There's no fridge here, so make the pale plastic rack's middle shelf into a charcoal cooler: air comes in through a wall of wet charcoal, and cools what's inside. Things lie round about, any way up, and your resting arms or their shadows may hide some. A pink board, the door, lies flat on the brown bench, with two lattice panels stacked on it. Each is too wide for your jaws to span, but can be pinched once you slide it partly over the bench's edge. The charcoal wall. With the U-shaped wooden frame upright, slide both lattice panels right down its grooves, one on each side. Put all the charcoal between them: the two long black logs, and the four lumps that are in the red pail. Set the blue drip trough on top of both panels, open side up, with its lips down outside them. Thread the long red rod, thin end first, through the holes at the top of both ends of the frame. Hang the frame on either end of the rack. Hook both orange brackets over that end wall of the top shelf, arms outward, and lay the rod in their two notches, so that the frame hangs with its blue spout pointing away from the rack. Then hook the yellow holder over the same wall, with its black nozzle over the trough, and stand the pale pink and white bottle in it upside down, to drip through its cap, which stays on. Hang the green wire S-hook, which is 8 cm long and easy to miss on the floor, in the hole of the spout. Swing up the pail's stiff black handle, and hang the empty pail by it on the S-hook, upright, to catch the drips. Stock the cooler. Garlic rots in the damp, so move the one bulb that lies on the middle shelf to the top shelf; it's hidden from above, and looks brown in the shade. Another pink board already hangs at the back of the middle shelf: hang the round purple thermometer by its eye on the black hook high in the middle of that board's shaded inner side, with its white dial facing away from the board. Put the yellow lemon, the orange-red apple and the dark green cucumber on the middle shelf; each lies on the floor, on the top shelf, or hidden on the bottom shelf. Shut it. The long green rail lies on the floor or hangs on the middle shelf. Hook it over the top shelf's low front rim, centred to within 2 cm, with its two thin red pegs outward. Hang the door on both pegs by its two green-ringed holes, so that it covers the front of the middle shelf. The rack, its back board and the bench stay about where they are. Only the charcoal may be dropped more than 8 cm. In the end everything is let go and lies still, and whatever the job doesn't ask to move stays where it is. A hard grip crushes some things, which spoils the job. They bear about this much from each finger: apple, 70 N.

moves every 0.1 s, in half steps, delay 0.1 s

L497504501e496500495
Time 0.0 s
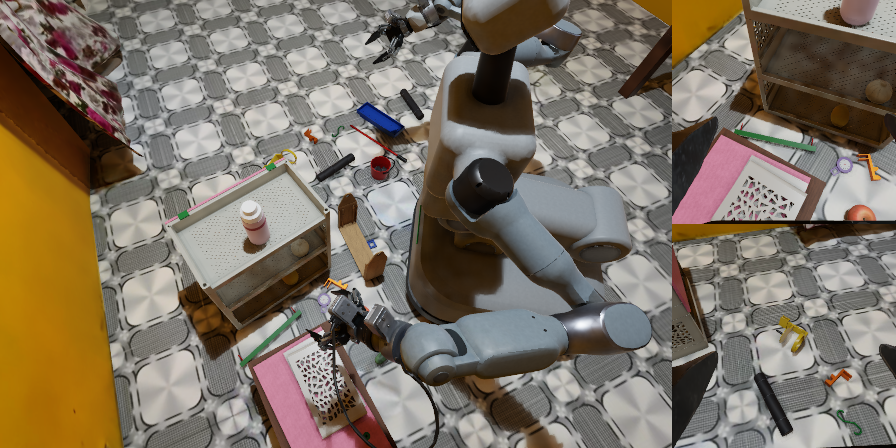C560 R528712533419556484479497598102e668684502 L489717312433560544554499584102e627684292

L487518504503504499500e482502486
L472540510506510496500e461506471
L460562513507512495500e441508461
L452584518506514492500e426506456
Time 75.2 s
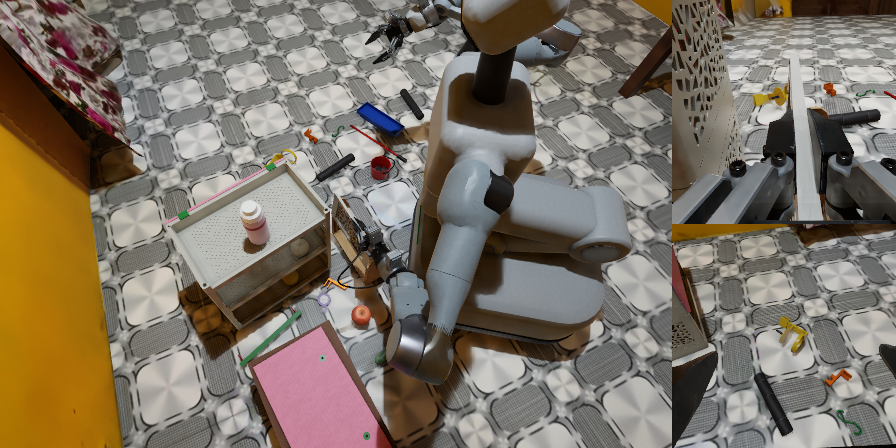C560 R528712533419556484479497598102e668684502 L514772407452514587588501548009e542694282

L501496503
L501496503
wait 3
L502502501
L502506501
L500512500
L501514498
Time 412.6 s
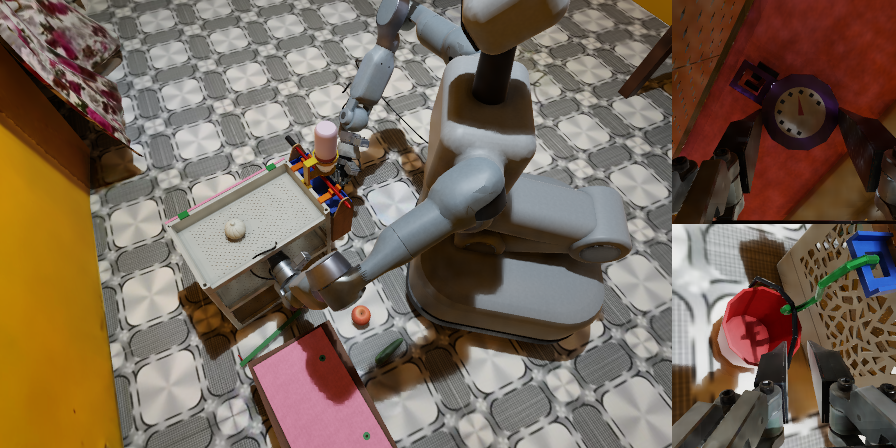C560 R501802444477570433419448473015e554678538 L426770404438491578538583540048e502695320

L495498502
L498498504
hold
hold
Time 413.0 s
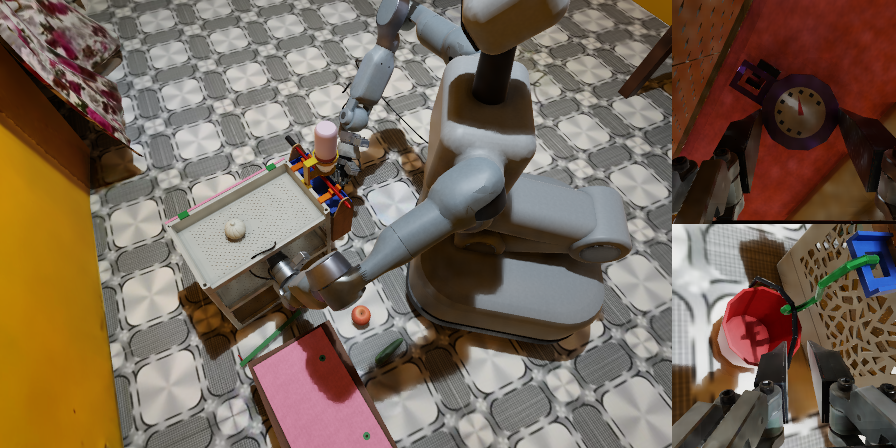C560 R501802444477570433419448473015e554678538 L426770404438491578538583540048e502696320

L495498502
L491498504
L490500506
L490500506
L491500504
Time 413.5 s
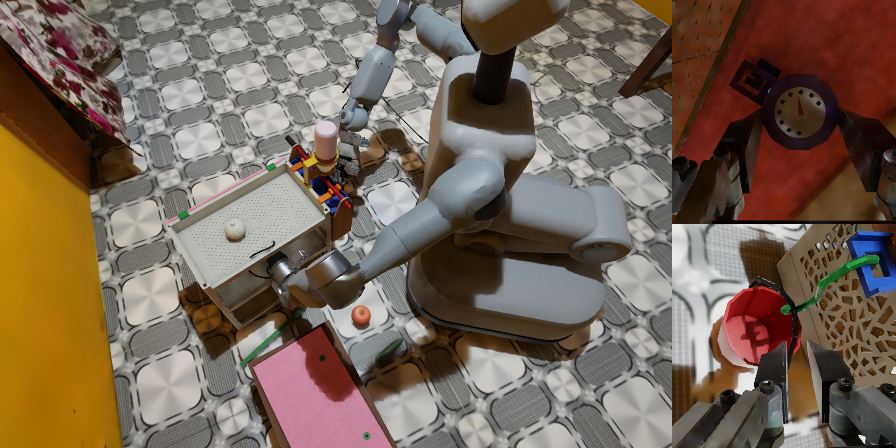C560 R501802444477570433419448473015e554678538 L425770406438491578538583540048e501696321

L491498504
L494500504
L495500504e506510496
L495504504e506512496
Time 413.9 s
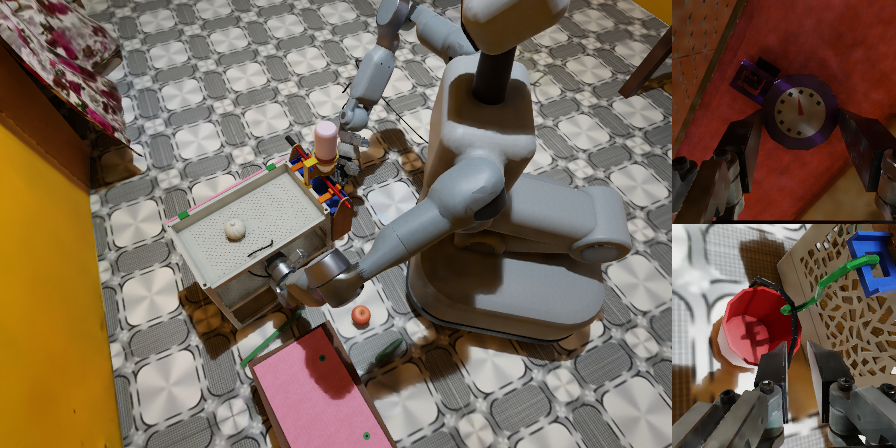C560 R501802444477570433419448473015e554678538 L424771407439491578538583540048e501697322

L493504501
L495504502
L496504507
L496506507
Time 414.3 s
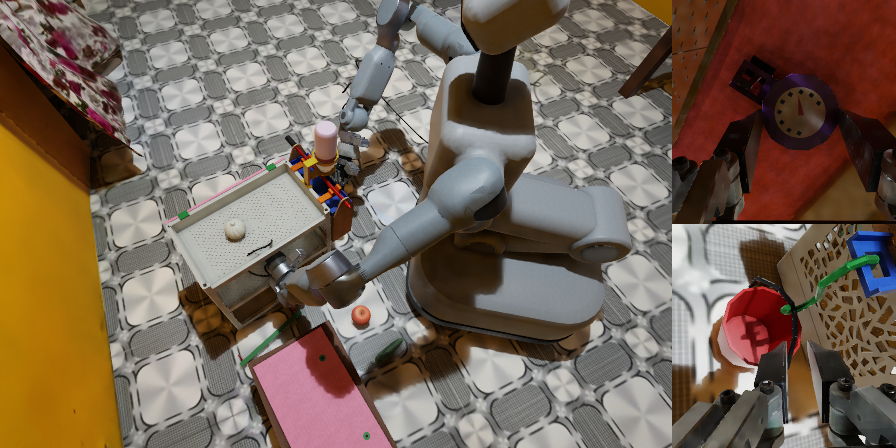C560 R501802444477570433419448473015e554678538 L423772408438491578538583540048e502698322

L496504503
hold
hold
hold
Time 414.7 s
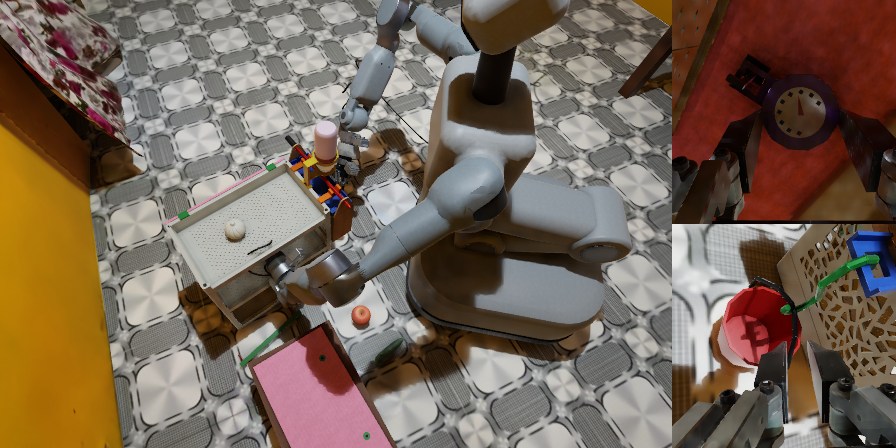C560 R501802444477570433419448473015e554678538 L422772408438491578538583540048e502699323

hold
L500498500500500500516
L500500500500500500516
L500500500500500500514
L500500500500500500505
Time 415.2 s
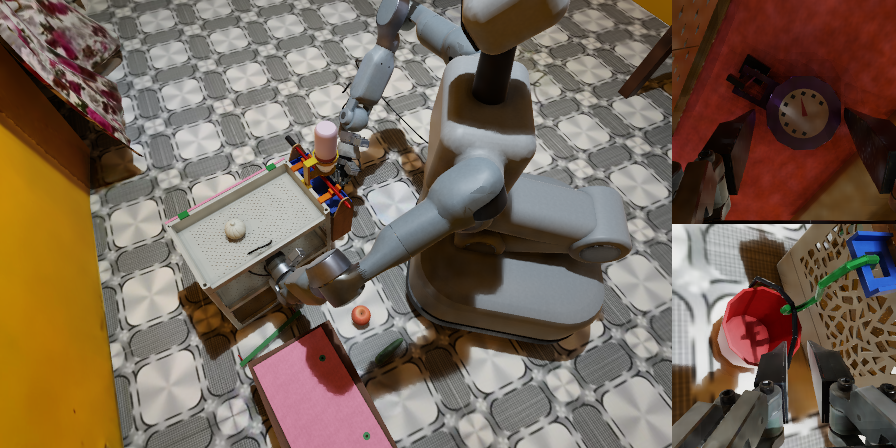C560 R501802444477570433419448473015e554678538 L422772408438491578538583540062e502699323

hold
hold
hold
L506500492
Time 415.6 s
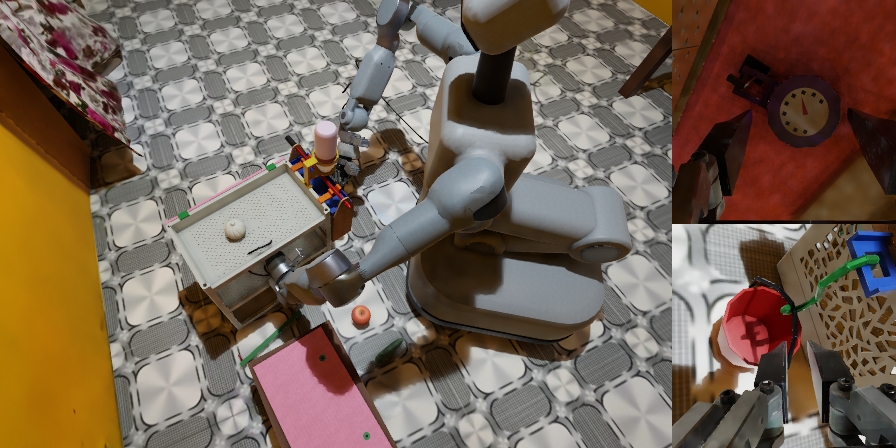C560 R501802444477570433419448473015e554678538 L422772408438491578538583540062e502699323

L512500486
L514502480
L514504482
L514506485
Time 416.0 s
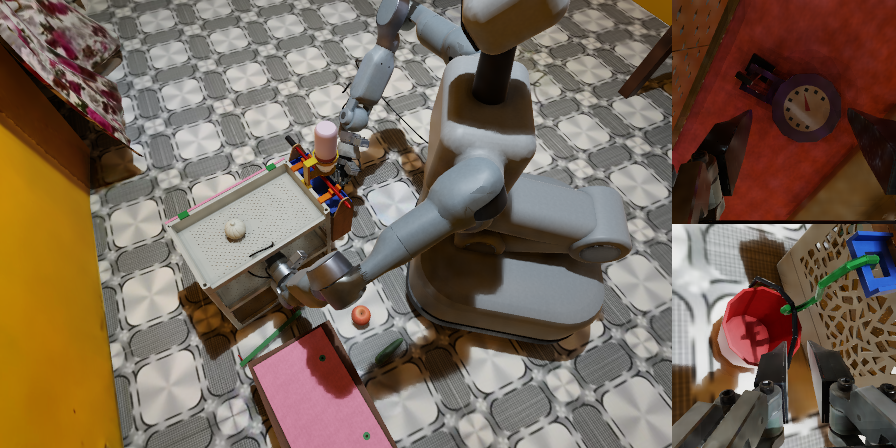C560 R501802444477570433419448473015e554678538 L424772405438490578538583541062e503698321

L514506487
L509504491
L509504491
L510502489
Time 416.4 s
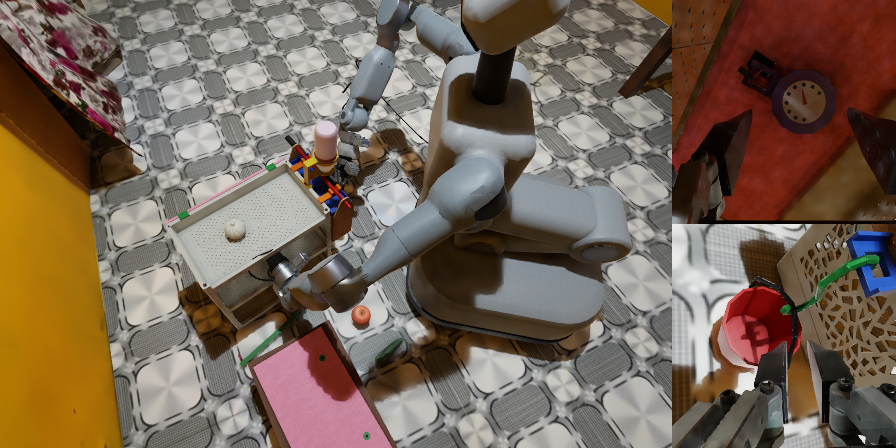C560 R501802444477570433419448473015e554678538 L426772404438490578538583541062e503698319

L511504488e511504483
L510504489e513506484
L507502490
L506500492
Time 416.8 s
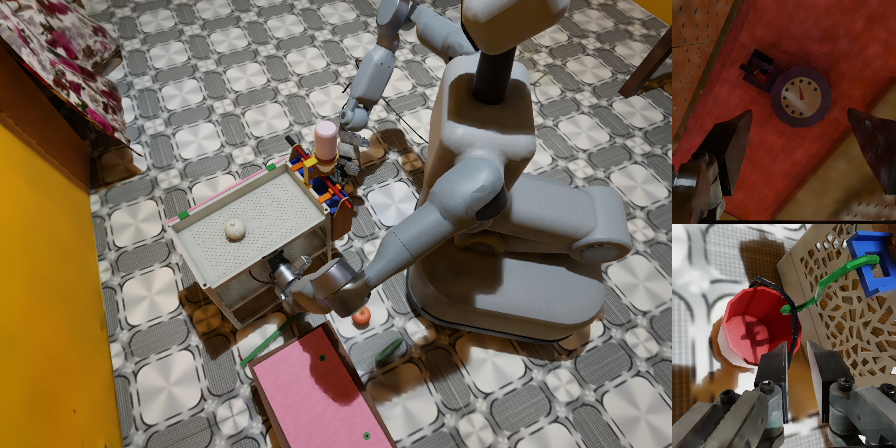C560 R501802444477570433419448473015e554678538 L427773402438491578538583540062e505699317

L506502492
L506502492
L509502491
L509502491
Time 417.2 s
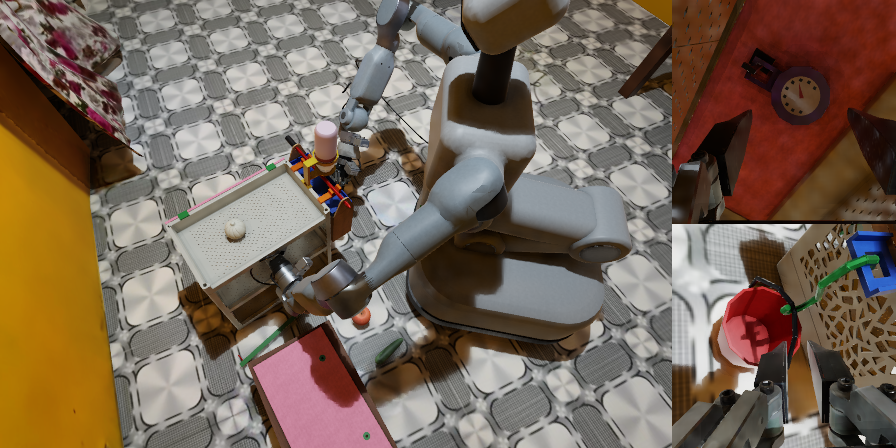C560 R501802444477570433419448473015e554678538 L428773400438490578538583540062e505699316

L509502491
L509504491
L510504489
L508504493e511506488
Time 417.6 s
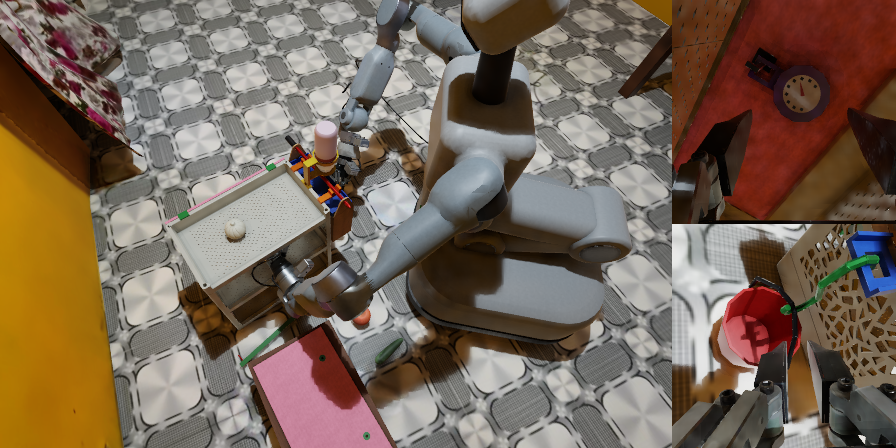C560 R501802444477570433419448473015e554678538 L429773399438490578538583541062e506699315

L505504496e509506491
hold
hold
hold
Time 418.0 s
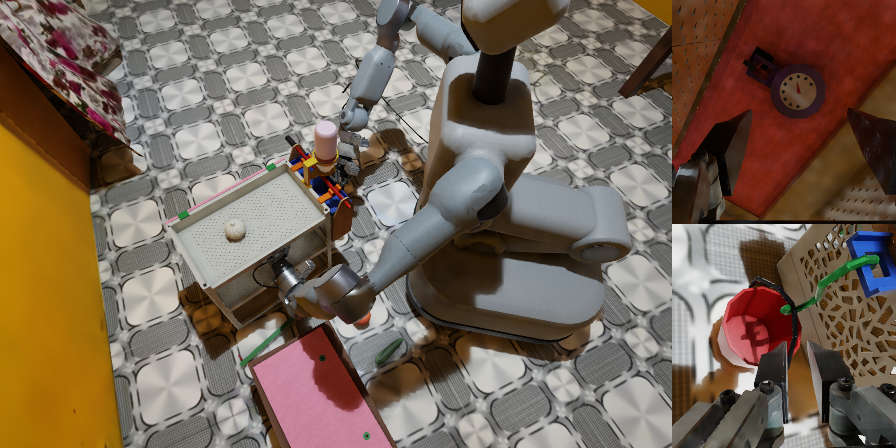C560 R501802444477570433419448473015e554678538 L430773398438491578538583540062e507699313

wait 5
L507498490
L516498481
L519500476
L520504479
L519504480
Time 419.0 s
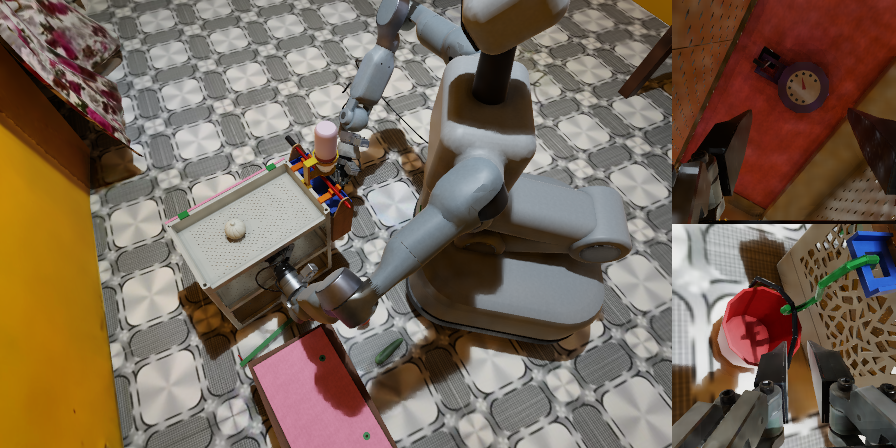C560 R501802444477570433419448473015e554678538 L433773394438490578538583541062e509698311

L520504479
L521504477
L523506478e520502479
L523506478e521504477
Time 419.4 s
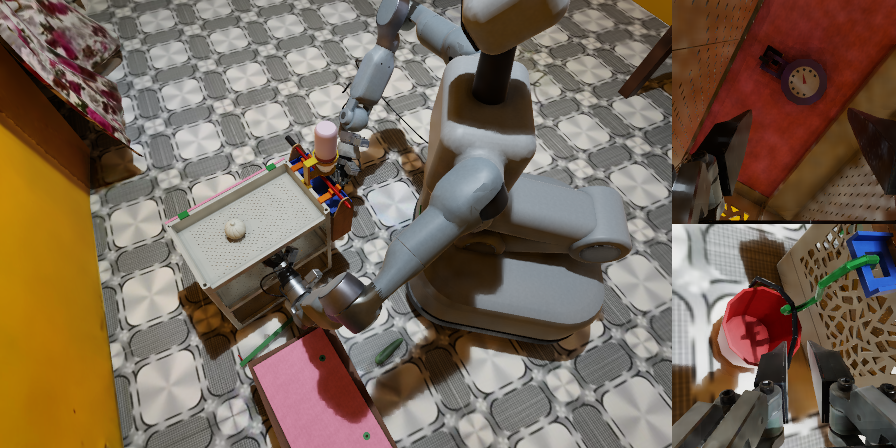C560 R501802444477570433419448473015e554678538 L437773389438491578538583540062e511697307

L518502478
L518500478
L520500479
L521502477
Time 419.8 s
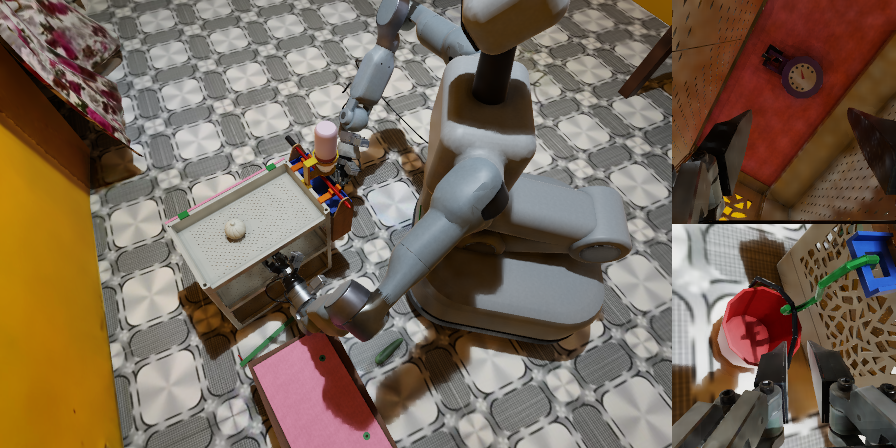C560 R501802444477570433419448473015e554678538 L440773385438490578537584540062e514697304

L523504478
L521504477e522502480
L523504478e524504479
L518502478
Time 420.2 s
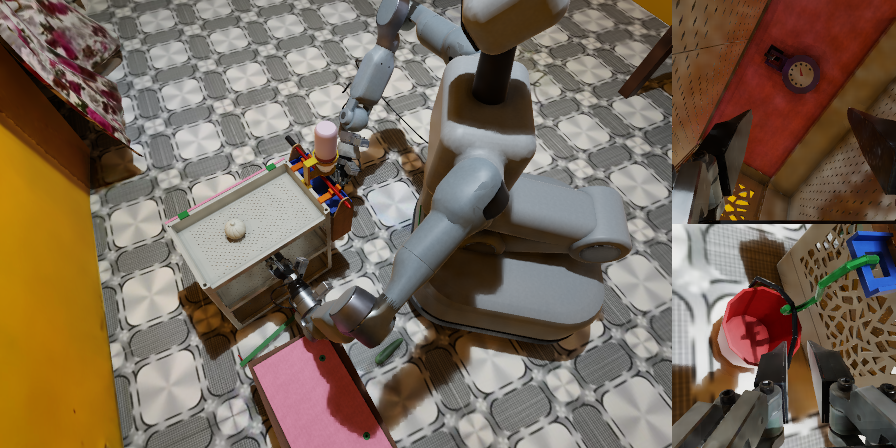C560 R501802444477570433419448473015e554678538 L444773380438491578538584540062e517696300

L519500480
L518500478
L512502486
L514504487
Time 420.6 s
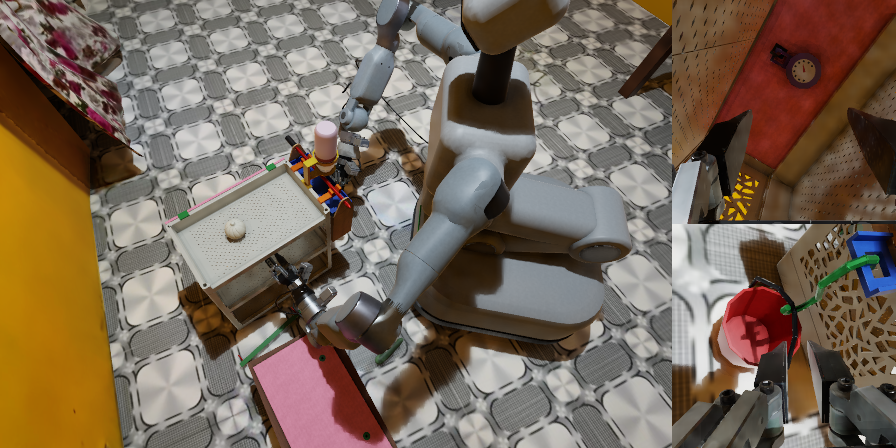C560 R501802444477570433419448473015e554678538 L447773376438490578537584540062e520696297

L520502483e522502484
L522504475e526502480
L519502476
L520500479
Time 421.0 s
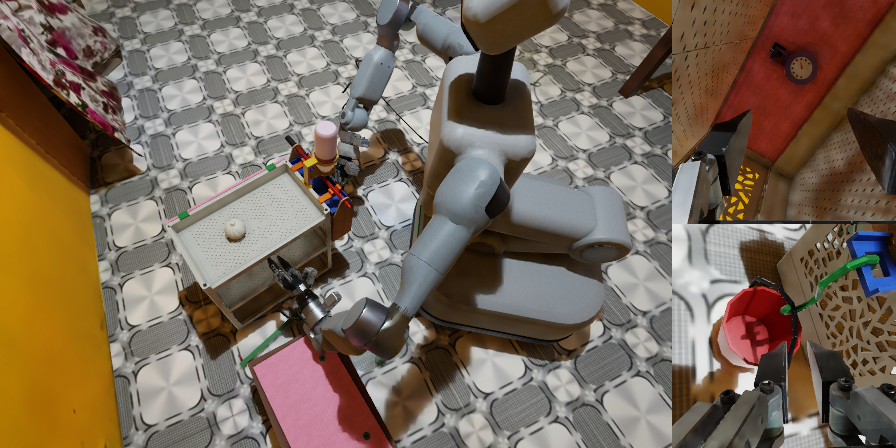C560 R501802444477570433419448473015e554678538 L451773372438491578538584540062e523695294

L520502479
L517504480
L514504487
L514504487500500500526e520504488
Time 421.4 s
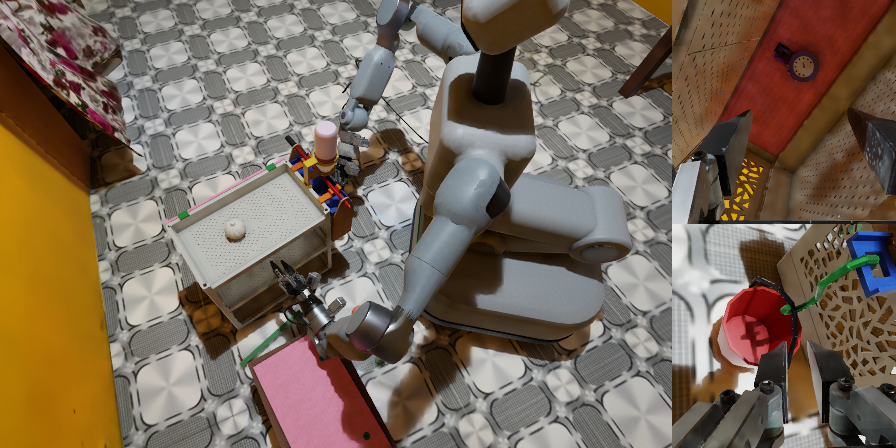C560 R501802444477570433419448473015e554678538 L454773368438490578537584540062e525695292

L514502485500500500526e522504487
L511502483500500500518
L511500488500500500505
L510502489
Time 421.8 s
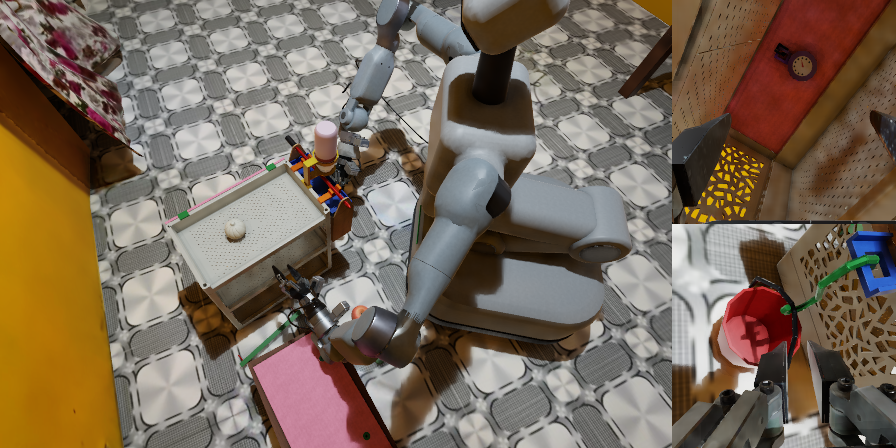C560 R501802444477570433419448473015e554678538 L456773366438490578537584540088e528695291

L508502488
L509502491
L509502491e516502490
L509502491e519502489
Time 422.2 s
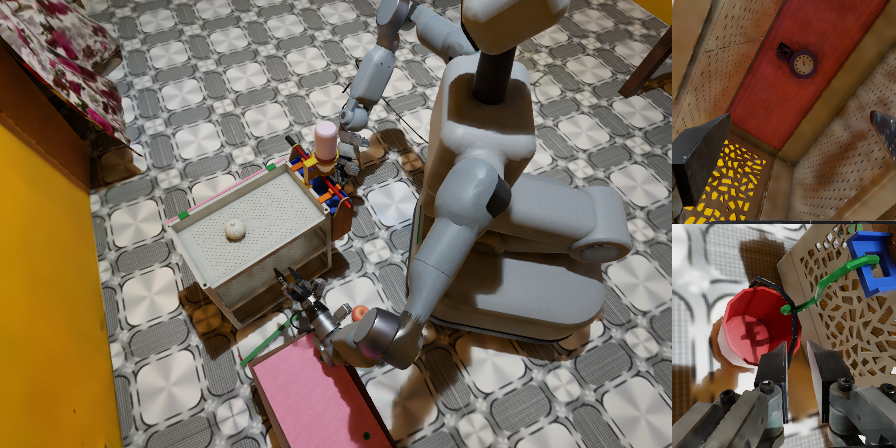C560 R501802444477570433419448473015e554678538 L458773363438490578537584540088e529695289

L506500492
L505500494
L507502495
L506502492
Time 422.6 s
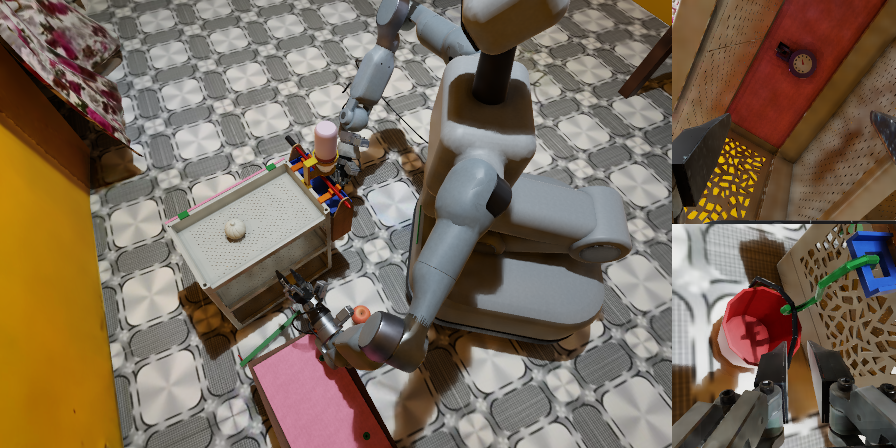C560 R501802444477570433419448473015e554678538 L459773362438490578537584540088e531695288

L506502492
L507502490
L507502490e515502492
L507502490e518502491
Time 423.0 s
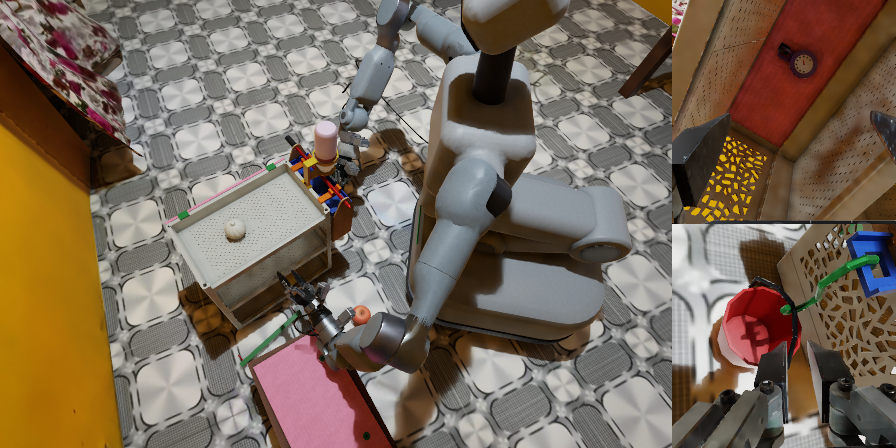C560 R501802444477570433419448473015e554678538 L460773360438490578537584540088e532695288

L505502491
L502502496
hold
hold
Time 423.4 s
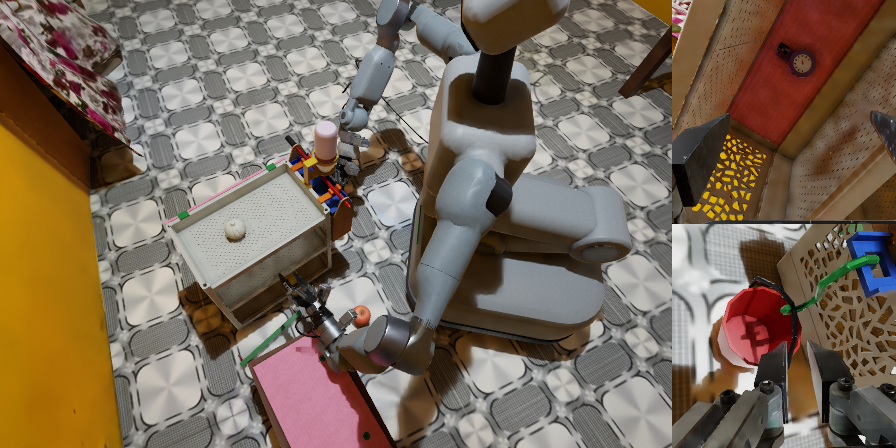C560 R501802444477570433419448473015e554678538 L461773360438490578537584540088e534694286

hold
L501498494502498496500e503492495
L506488480506490488500e510476485
L515478463513482475500e519454472
L526472453517476466500e529438465
L535470448522470462500e537432463
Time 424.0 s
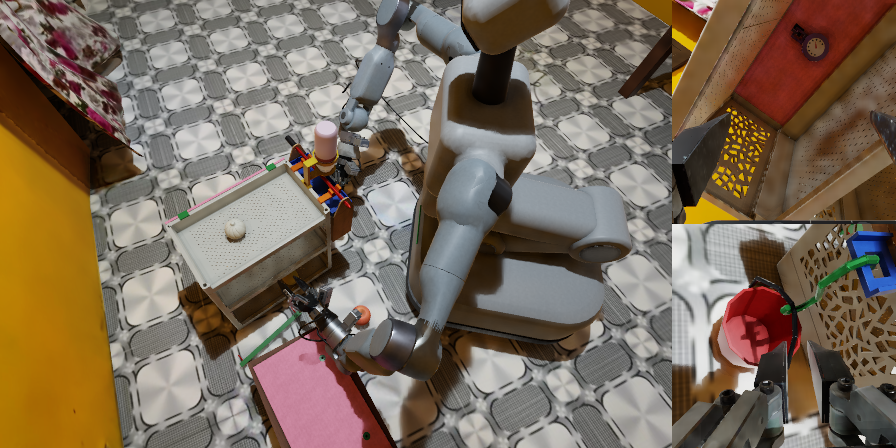C560 R501802444477570433419448473015e554678538 L462770351427495568543574552088e538687282

L545470451524468461500e542432465
L550474460525470464500e541438472
L544480471523474469500e535450480
L531486489514484480500e522470487
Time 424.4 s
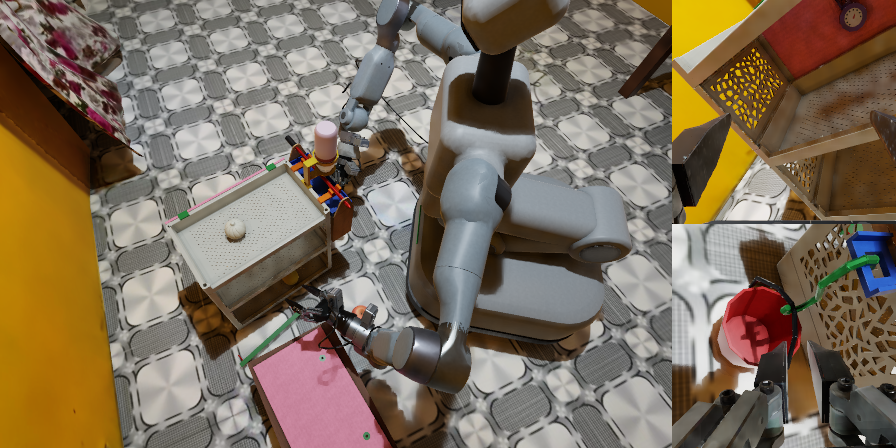C560 R501802444477570433419448473015e554678538 L470765340413506549545552572088e545676276

L514492503506496492500e509488496
L504498505
hold
hold
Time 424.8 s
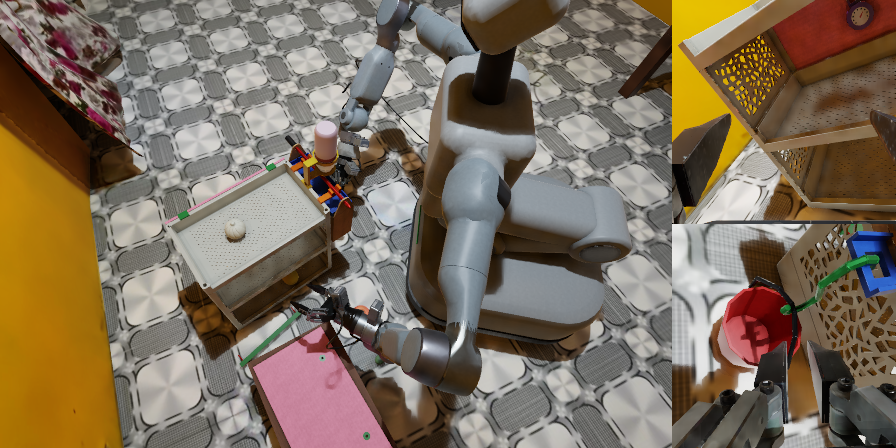C560 R501802444477570433419448473015e554678538 L472765340413508548545549575088e547673275

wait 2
L496508507e495506502
L486532522498504495500e487522509
L475568544497508489500e477544515
L467596560497508485500e473566522
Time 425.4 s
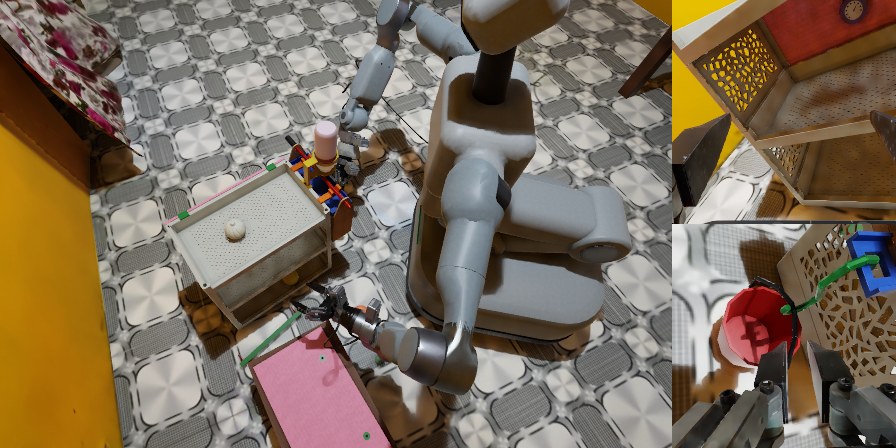C560 R501802444477570433419448473015e554678538 L469774346415514551551547572088e544681278

L467620573499506479500e476586530
L472634580505502473500e486600536
L484642579509498469500e502608539
L497644572514494464500e520610544
